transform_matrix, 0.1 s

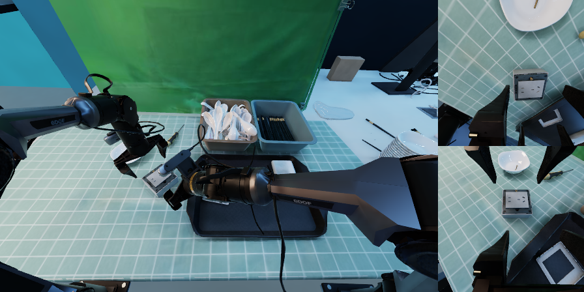R 269 131 82, 43 47 -77, 76 -65 3, 100. L 333 260 91, 3 -2 -100, 74 -67 3, 100. Camera 16 32 521, 68 -1 -73, 1 -100 2
right matrix: 0.485 0.760 0.433 0.269 0.598 -0.649 0.470 0.131 0.638 0.031 -0.769 0.082; gripper: 0.100
left matrix: 0.672 0.740 0.030 0.333 0.740 -0.672 -0.018 0.260 0.006 0.034 -0.999 0.091; gripper: 0.100

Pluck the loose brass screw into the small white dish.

right matrix: 0.468 0.765 0.441 0.273 0.584 -0.643 0.495 0.156 0.663 0.026 -0.748 0.080
left matrix: 0.640 0.768 -0.014 0.339 0.768 -0.640 -0.002 0.257 -0.011 -0.009 -1.000 0.087
